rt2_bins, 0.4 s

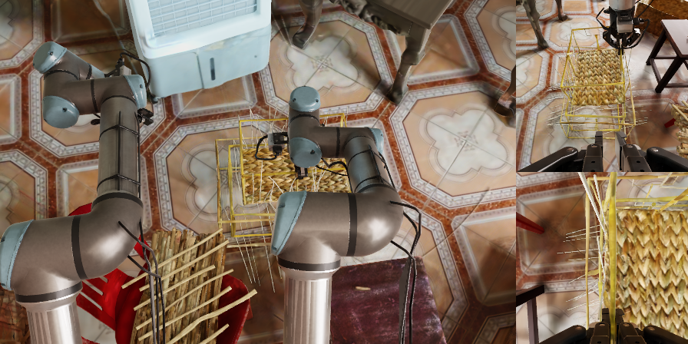R 737 -153 352, -14 0 -99, 99 0 -14, 7. L 813 240 563, -4 -59 -81, -100 0 4, 17. Camera -104 19 1936, 47 -3 -88, -7 -100 0

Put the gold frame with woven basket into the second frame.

0 135 129 93 127 124 127 254 128 128 128 128 128 128 207
